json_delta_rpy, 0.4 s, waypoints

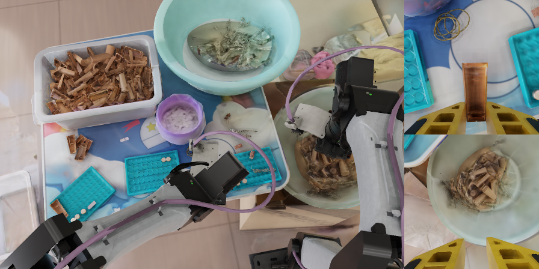R 224 -335 141, 11 -19 -98, 79 -58 20, 17. L 214 -55 51, 43 -13 -90, -24 -97 2, 16. Camera -1 -12 857, 38 -7 -92, -18 -98 0

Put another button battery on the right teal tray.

{"right": {"position": {"x": 15.8, "y": -44.3, "z": 36.1}, "rotation": {"roll": 2.4, "pitch": -8.3, "yaw": -4.8}, "grip": 0.20}, "left": {"position": {"x": 4.7, "y": -44.0, "z": -0.3}, "rotation": {"roll": 0.8, "pitch": -1.6, "yaw": 11.0}, "grip": 0.11}}
